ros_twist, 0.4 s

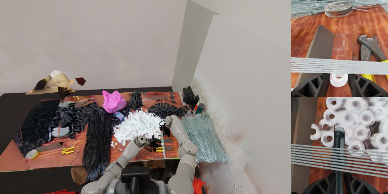R 528 -251 21, -2 20 -98, 99 13 1, 12. L 434 -206 10, 7 -85 -53, -100 -3 -8, 22. Camera -70 -45 1189, 70 -2 -72, -4 -100 -1

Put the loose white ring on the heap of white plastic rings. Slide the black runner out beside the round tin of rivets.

right_twist: {linear: {x: 0.004, y: -0.020, z: 0.002}, angular: {x: 0.00, y: 0.00, z: 0.00}}
right_gripper: {position: 0.000}
left_twist: {linear: {x: 0.001, y: 0.019, z: 0.000}, angular: {x: 0.00, y: 0.00, z: 0.00}}
left_gripper: {position: 0.000}
